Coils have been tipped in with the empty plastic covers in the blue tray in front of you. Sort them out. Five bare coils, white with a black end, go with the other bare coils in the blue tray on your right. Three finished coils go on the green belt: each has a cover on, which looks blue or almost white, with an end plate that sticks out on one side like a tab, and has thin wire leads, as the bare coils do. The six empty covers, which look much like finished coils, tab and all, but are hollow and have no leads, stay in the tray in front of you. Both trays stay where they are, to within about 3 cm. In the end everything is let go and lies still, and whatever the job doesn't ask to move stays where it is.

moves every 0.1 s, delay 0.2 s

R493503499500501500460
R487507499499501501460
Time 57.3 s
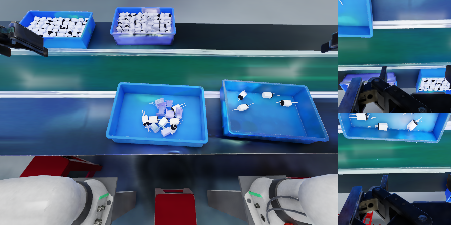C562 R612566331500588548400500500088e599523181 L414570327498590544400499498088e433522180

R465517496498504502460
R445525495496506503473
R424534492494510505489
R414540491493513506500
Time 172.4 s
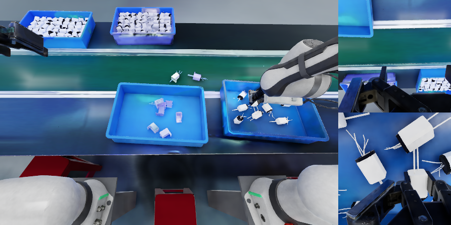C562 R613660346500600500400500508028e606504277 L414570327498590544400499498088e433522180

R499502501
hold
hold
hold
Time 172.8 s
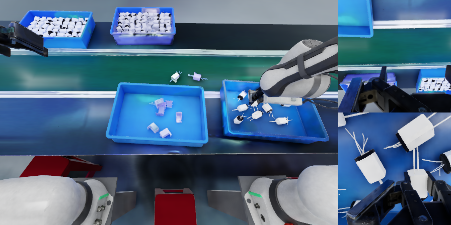C562 R613661346500600500400500508028e606505277 L414570327498590544400499498088e433522180

hold
hold
R500499499500500500515
R500499499500500500515
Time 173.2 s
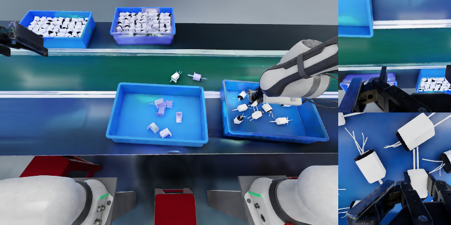C562 R613661346500600500400500508028e606505278 L414570327498590544400499498088e433522180

R500499499500500500515
R500499499500500500509
hold
hold
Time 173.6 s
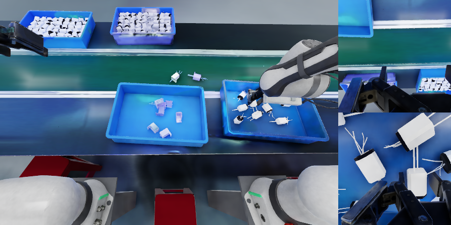C562 R613661346500600500400500508043e606505278 L414570327498590544400499498088e433522180

R500492499500500500510
R500485499500500500510
R498469499500501500510
R496454498
R485445496499503500500
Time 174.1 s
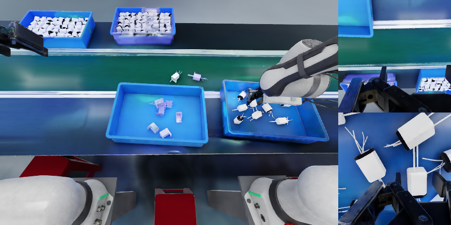C562 R613661347500600500400500508052e606504277 L414570327498590544400499498088e433522180

R474441495500506500500
R457447492500509501500
R446455490500511501500
R430465487499515502500
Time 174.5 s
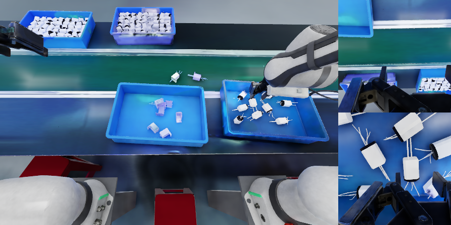C562 R610649348502600500401502512052e603501268 L414570327498590544400499498088e433522180

R420473485499518501500
R410481484499523501500
R405486484499525501500
R404490486499528502500
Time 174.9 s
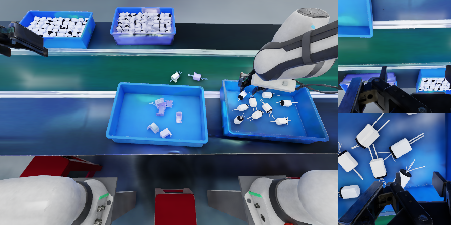C562 R590639348502600501404502526052e597498259 L414570327498590544400499498088e433522180

R405492489499529502500
R406494492498530502500
R405497494498530502500
R403501496497529502500
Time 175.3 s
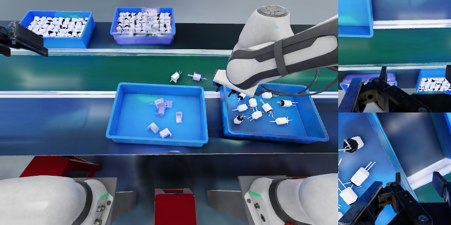C562 R561636345502600502415500552052e592498258 L414570327498590544400499498088e433522180

R403504498497528501500
R402508499496527501500
R401510500496525501500
R404514500495522501500
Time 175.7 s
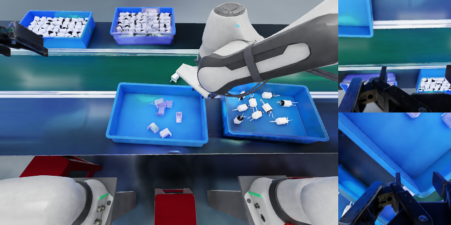C562 R533635343501600504434498575052e587500263 L414570327498590544400499498088e433522180

R407517500495520501500
R423523501496515500500
R439527503496511499500
R463528504497506499500
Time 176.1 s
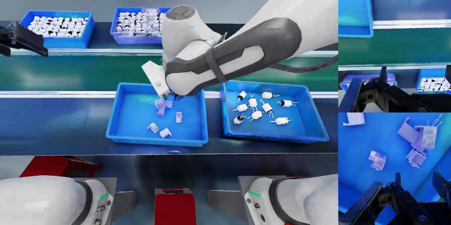C562 R505637342500600502454498589052e580506275 L414570327498590544400499498088e433522180

R481526505497503499500
R493521505
R497517504
R497509503
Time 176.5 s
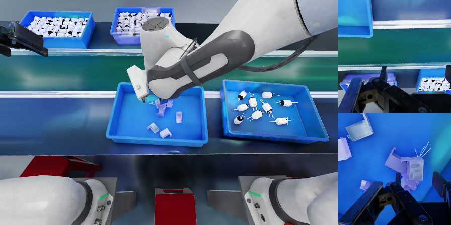C562 R493645342500600500460500592052e574513284 L414570327498590544400499498088e433522180

R495504501
R495501500
R495500500
R495500500
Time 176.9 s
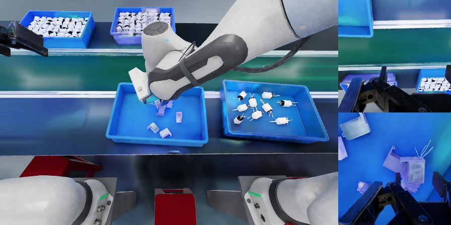C562 R494648343501600499460501592052e573515287 L414570327498590544400499498088e433522180

R496500501
R497501501
hold
hold
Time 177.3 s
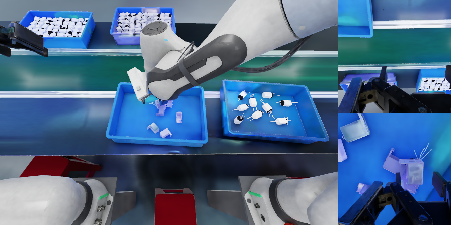C562 R493648343500600499460501592052e572515287 L414570327498590544400499498088e433522180

hold
hold
hold
hold
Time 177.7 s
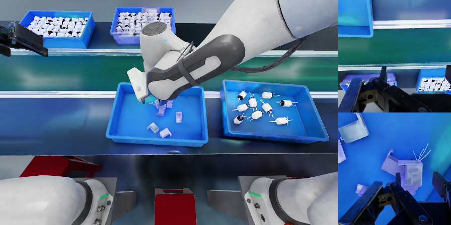C562 R492649343500600499460501592052e572515287 L414570327498590544400499498088e433522180

hold
hold
hold
hold
R501499499
R501499499
R501499499
R501499499
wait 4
R499501501
R497503503
R493509506
R490515508
R491520507
R492524506
R494521504
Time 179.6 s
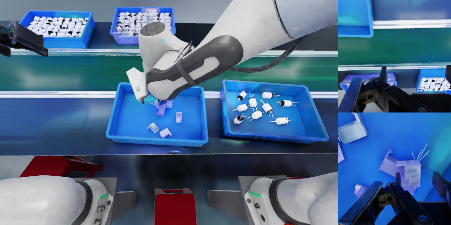C562 R491649344501600500460500592052e571516288 L414570327498590544400499498088e433522180

R495517504
R500510500
R505504496
R505502496
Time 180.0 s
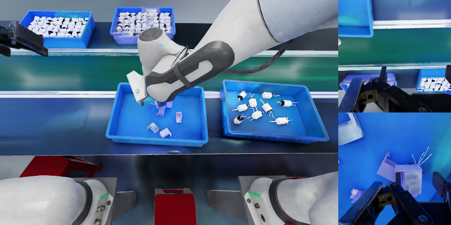C562 R491654344502600499460502592052e569519290 L414570327498590544400499498088e433522180

R505502495
R505502496
R504501497
R504501497
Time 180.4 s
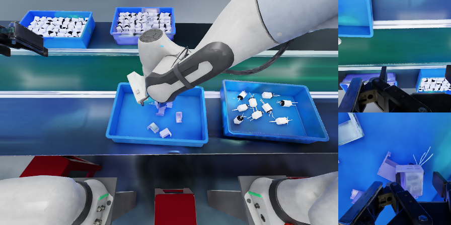C562 R491655344502600498460502592052e569519290 L414570327498590544400499498088e433522180

R504500497
R505500497
R505498498
R504497499
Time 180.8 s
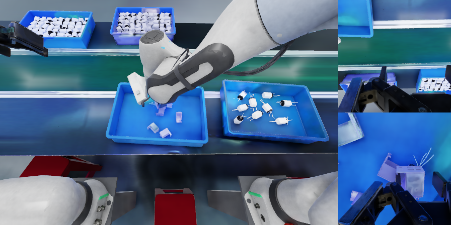C562 R491655343501600499460502592052e570519290 L414570327498590544400499498088e433522180

R502496500
R501497500
hold
hold
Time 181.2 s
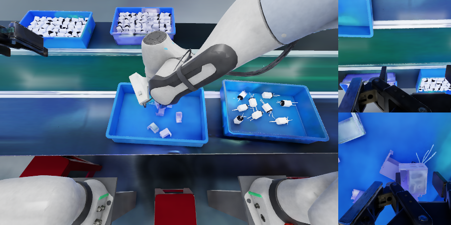C562 R493655343501600500460501592052e570518289 L414570327498590544400499498088e433522180

R498501499
R498501499
R498501499
R498501499
R498501499
R498501499
R498501499
R498501499
R498501499
R498501499
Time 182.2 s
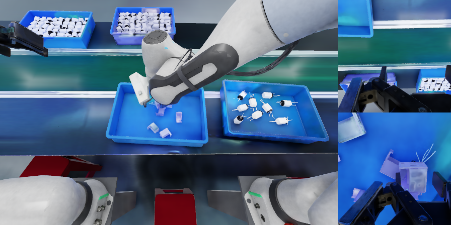C562 R493654343501600500460500592052e570518289 L414570327498590544400499498088e433522180

hold
hold
R500501500501500500460
R500501501501500500460
R500501501501500500460
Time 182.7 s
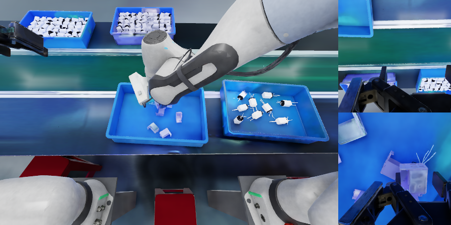C562 R493654343500600499460501592052e570518289 L414570327498590544400499498088e433522180

R500501501501500500465
R500501501501500500474
R500501501501500500474
R500495499501500500474
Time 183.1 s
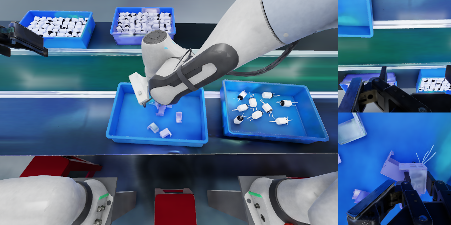C562 R493654343500600499460501592027e570518289 L414570327498590544400499498088e433522180

R500488498
R499480495
R498472494
R486474490
R475478487
R464492484
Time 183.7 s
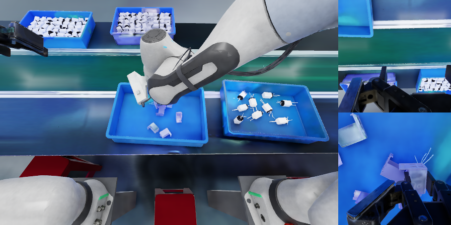C562 R491652342499600500460499592027e570517288 L414570327498590544400499498088e433522180

R454504485
R462520491
R472535498
R486538506
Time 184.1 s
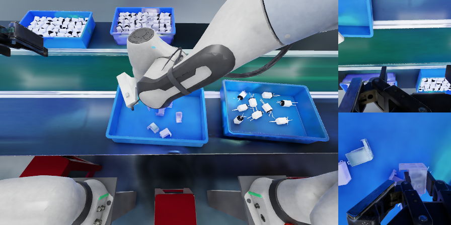C562 R481649336499600501460499592027e567517286 L414570327498590544400499498088e433522180

R493535512
R495522514
R495510513
R494502511
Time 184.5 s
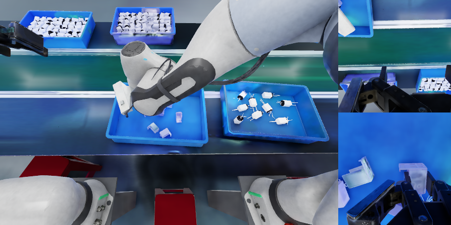C562 R477659334500600498461501592027e562522289 L414570327498590544400499498088e433522180

R494498509
R496499507
R499501504
R501503502
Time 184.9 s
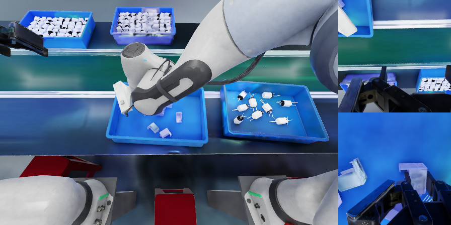C562 R476660336499600500460500592027e561524290 L414570327498590544400499498088e433522180

R502503500
R502502500
hold
hold
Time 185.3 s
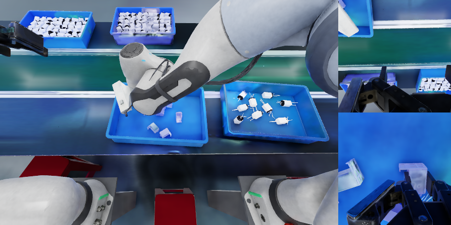C562 R476660337500600501460499592027e560525291 L414570327498590544400499498088e433522180

hold
hold
R500499499500499500515
R500499499500499500515
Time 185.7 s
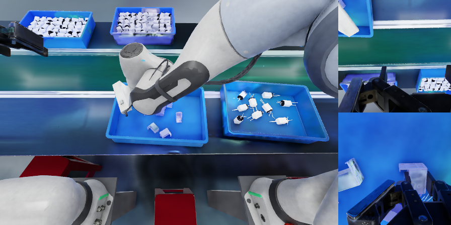C562 R476660337500600500460500592027e560525291 L414570327498590544400499498088e433522180

R500499499500500500515
R500499499499500500509
hold
hold
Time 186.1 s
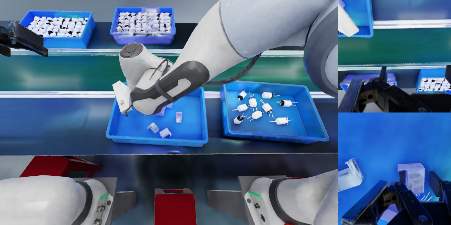C562 R476660337500600500460500592042e560525291 L414570327498590544400499498088e433522180

hold
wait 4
R500492499500500500505
R500484499500500500505
R504475501
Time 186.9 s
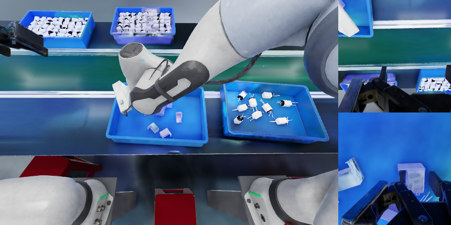C562 R476660337501600500460500592042e560525291 L414570327498590544400499498088e433522180

R509466502500499500500
R514470503499482500500
R517476503499465500500
R518485501499450500500
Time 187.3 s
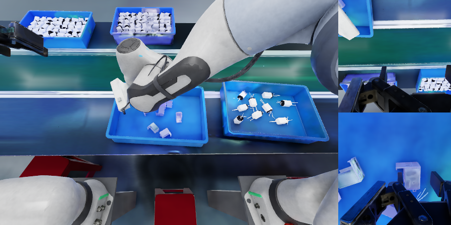C562 R475656338501600501459500591046e561524290 L414570327498590544400499498088e433522180

R519493500499443500500
R520497499500435500500
R520498499501430500500
R520499499501426500500
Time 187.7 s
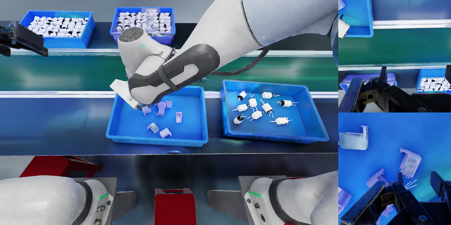C562 R478651340500600499421501562046e565522291 L414570327498590544400499498088e433522180

R519499500501424500500
R517500500501430500500
R515502499501436500500
R513504499501437500500
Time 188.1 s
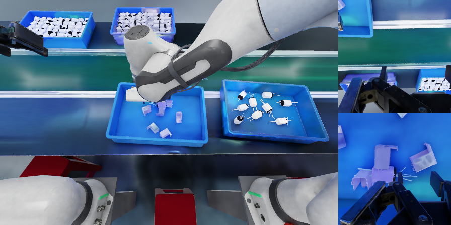C562 R482650340500600499400500492046e570521293 L414570327498590544400499498088e433522180

R513505498501436500500
R515507500500434500500
R518507502500434500500
R517512503500453500500
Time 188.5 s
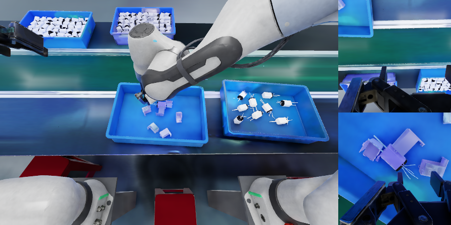C562 R485649341501600500426501433046e575521295 L414570327498590544400499498088e433522180

R514516503500472500500
R509519501500487500500
R504521498500493501500
R501516498500495501500
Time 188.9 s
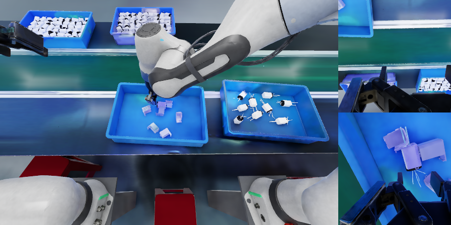C562 R490651344501600500462501407046e578522298 L414570327498590544400499498088e433522180

R500512499500496502500
R500508501501497502500
R500506502501497502500
R500506502501497502500
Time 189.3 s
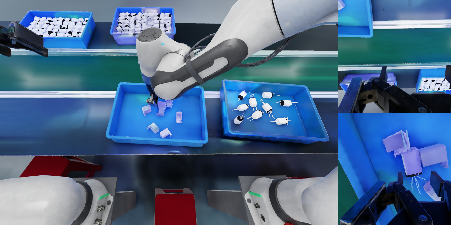C562 R491654343502600499465500406046e578524300 L414570327498590544400499498088e433522180

R500506502501498502500
R500506501
R501505499
R501503498
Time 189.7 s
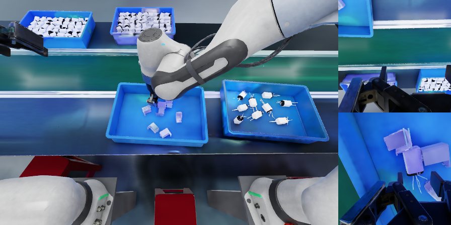C562 R491654344501600500466500406046e578524300 L414570327498590544400499498088e433522180

R502501498
R502499498
R501498499
R501498499
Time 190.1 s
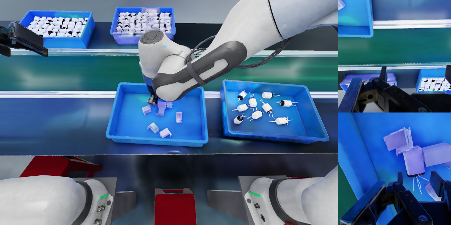C562 R491656344500600500467500406046e579525300 L414570327498590544400499498088e433522180

R501498500
R501498500
R501498500
R501498500
R501498500
R501498500
R501498500
R501498500
R501498500
R501498500
R501498500
R501498499
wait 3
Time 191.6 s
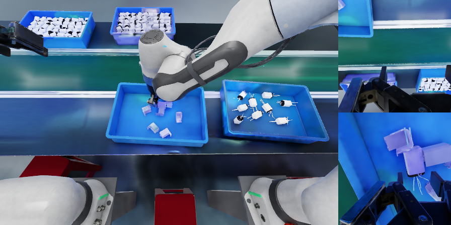C562 R491655344500600500467500406046e579524300 L414570327498590544400499498088e433522180

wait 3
R497504503
R494507505
R492514507
R490520508500502500500
R490523508
R488523507
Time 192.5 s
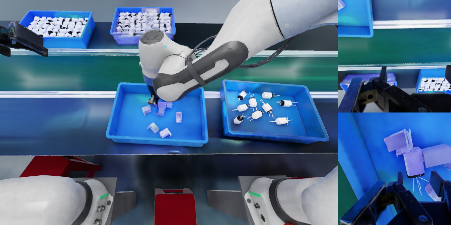C562 R491656344500600500467500406046e578524300 L414570327498590544400499498088e433522180

R492518503
R497513499
R497510500
R497509500
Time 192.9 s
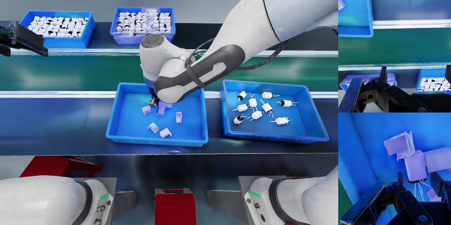C562 R492658344501600500467500406046e578525301 L414570327498590544400499498088e433522180

R497508501
R497508502
R497507502
R496506501
